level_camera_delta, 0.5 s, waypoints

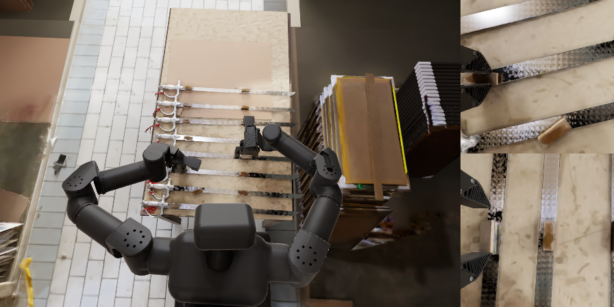R 83 1281 404, -6 100 0, 100 6 0, 60. L -220 1285 342, 8 100 -3, -31 0 -95, 15. Camera 1313, 0 95 31, 100 -1 0

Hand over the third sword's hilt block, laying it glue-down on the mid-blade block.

R473418461503503569501 L560417492487491432494
